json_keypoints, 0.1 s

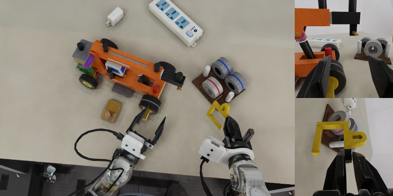R 306 -174 99, 90 19 -40, 43 -20 88, 9. L 300 10 77, 91 -38 15, -39 -92 -1, 48. Camera 60 -6 935, 32 5 -95, 15 -99 0
{"right": {"points": [198.8, -197.4, 146.6, 300.2, -171.6, 86.1, 312.7, -177.3, 111.3]}, "left": {"points": [191.2, 56.1, 58.6, 287.4, -21.1, 76.6, 313.5, 41.1, 77.0]}}

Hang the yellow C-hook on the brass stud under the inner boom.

{"right": {"points": [207.3, -188.1, 163.4, 303.9, -154.9, 99.6, 312.8, -152.5, 117.4]}, "left": {"points": [187.7, 46.6, 62.3, 280.7, -34.0, 82.9, 309.3, 27.8, 83.2]}}
